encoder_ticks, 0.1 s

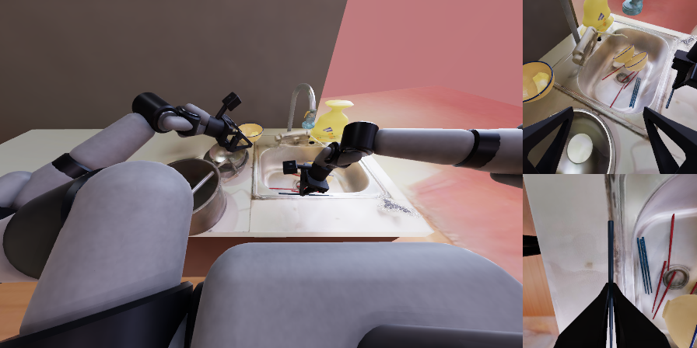R joints -60 61 -69 -133 26 56 -45, 370 -85 45, -6 28 -96, 99 -8 -8, 5. L joints -15 69 3 -139 58 47 -36, 501 120 184, 38 -72 -57, -88 -47 0, 89. Torso joints 628. Base. Camera 63 60 459, 69 0 -72, 0 -100 0
1362,2740,1262,539,2344,2690,1538,5,1874,2830,2084,470,2703,2586,1638,89,628,0,0,2048

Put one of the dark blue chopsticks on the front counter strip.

1360,2791,1242,489,2346,2671,1542,0,1874,2830,2084,470,2703,2586,1638,89,628,0,0,2048
